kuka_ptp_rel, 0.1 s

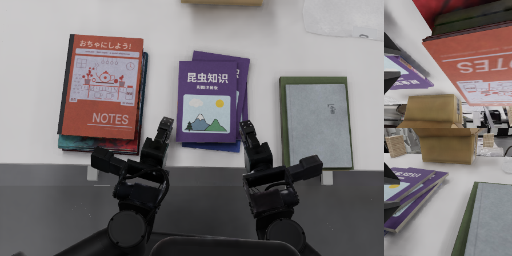R joints 8 -22 44 -99 -105 -27 -13, 388 -77 62, 83 28 -49, -47 -16 -87, 23. L joints 6 30 -52 -103 114 -41 10, 380 114 62, 85 -18 -50, 49 -10 87, 22. Camera 138 31 1152, 22 2 -98, 9 -100 0

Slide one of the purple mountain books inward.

R: PTP_REL {A1 -0.03, A2 0.04, A3 0.00, A4 0.18, A5 -0.05, A6 0.04, A7 0.11}
R: GRIP(21.8)
L: PTP_REL {A1 0.05, A2 -0.13, A3 -0.04, A4 0.20, A5 0.01, A6 -0.09, A7 -0.17}
L: GRIP(21.2)
